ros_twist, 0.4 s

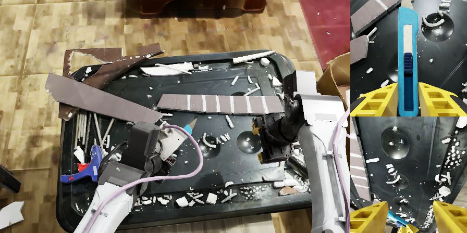R 351 -172 151, 13 24 -96, -97 -16 -17, 52. L 339 64 94, 49 -30 -82, -64 -76 -10, 23. Camera 71 17 866, 44 2 -90, 2 -100 -2

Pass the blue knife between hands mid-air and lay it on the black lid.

right_twist: {linear: {x: 0.001, y: 0.001, z: 0.000}, angular: {x: 0.00, y: 0.00, z: 0.00}}
right_gripper: {position: 0.051}
left_twist: {linear: {x: 0.000, y: -0.132, z: 0.001}, angular: {x: 0.07, y: -0.05, z: -0.69}}
left_gripper: {position: 0.016}
